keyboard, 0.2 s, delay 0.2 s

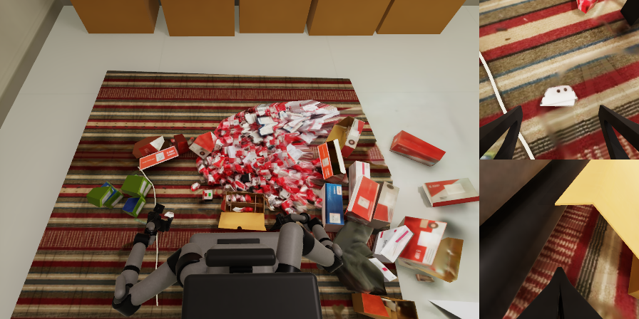R 182 1399 324, -81 48 -34, -38 1 92, 0. L -391 1380 390, 24 74 62, 94 -1 -35, 80. Camera 1460, 1 88 47, 100 -1 0

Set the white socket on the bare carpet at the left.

L> d6 f19 w8
